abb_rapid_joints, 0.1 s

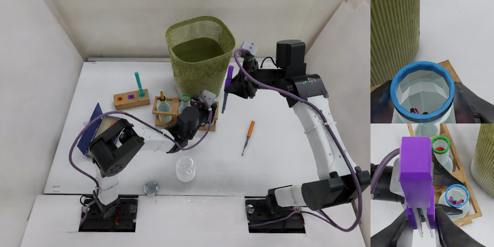R joints 12 78 91 -46 -51 -26, 309 -115 348, 35 86 -36, 92 -39 -2, 18. L joints -52 109 56 49 -22 -1, 379 -72 150, 87 -49 -8, -49 -87 -1, 42. Camera -167 14 940, 50 1 -87, 0 -100 -1
T_ROB_R: MoveAbsJ [11.6,78.3,90.5,-45.6,-50.5,-26.2], vmax, fine, tool0;
T_ROB_R: g_MoveTo 17.5;
T_ROB_L: MoveAbsJ [-51.9,109.1,56.3,48.6,-22.2,-1.2], vmax, fine, tool0;
T_ROB_L: g_MoveTo 42.4;

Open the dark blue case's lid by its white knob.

T_ROB_R: MoveAbsJ [14.7,84.8,95.5,-38.5,-46.8,-22.4], vmax, fine, tool0;
T_ROB_R: g_MoveTo 16.4;
T_ROB_L: MoveAbsJ [-51.9,109.1,56.3,48.7,-22.2,-1.2], vmax, fine, tool0;
T_ROB_L: g_MoveTo 27.2;
